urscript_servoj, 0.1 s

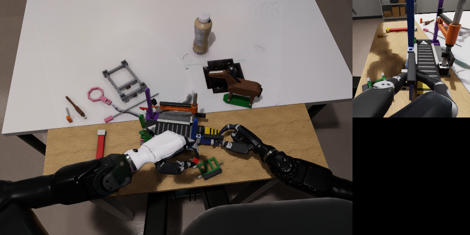R joints -35 -48 60 -16 49 18 -27, 426 -93 83, 13 93 -33, 99 -14 -2, 12, tips -1 98 169, -1 134 177, -14 100 120, -32 100 120, -50 102 118. L joints -58 50 -64 -37 -25 25 5, 313 0 227, -32 -77 -55, 81 -52 27, 10, tips -1 105 161, -4 136 172, 7 102 116, 26 106 115, 44 111 111. Camera 117 64 872, 44 -3 -90, -8 -100 0
servoj([-0.6134, -0.8376, 1.0395, -0.2762, 0.8541, 0.3106, -0.4765]) # right
rq_move(224) # right
set_thumb([-0.001, 0.098, 0.169]) # right
set_index([-0.001, 0.134, 0.177]) # right
set_middle([-0.014, 0.100, 0.120]) # right
set_ring([-0.032, 0.100, 0.120]) # right
set_little([-0.050, 0.102, 0.118]) # right
servoj([-1.0071, 0.8744, -1.1204, -0.6492, -0.4294, 0.4449, 0.0932]) # left
rq_move(228) # left
set_thumb([-0.001, 0.105, 0.161]) # left
set_index([-0.004, 0.136, 0.172]) # left
set_middle([0.007, 0.102, 0.116]) # left
set_ring([0.026, 0.106, 0.115]) # left
set_little([0.044, 0.111, 0.111]) # left

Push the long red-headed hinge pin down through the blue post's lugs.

rq_move(255) # right
set_thumb([-0.001, 0.097, 0.169]) # right
set_ring([-0.032, 0.100, 0.119]) # right
servoj([-1.1015, 0.8551, -1.1753, -0.5800, -0.6115, 0.4524, 0.2254]) # left
rq_move(255) # left
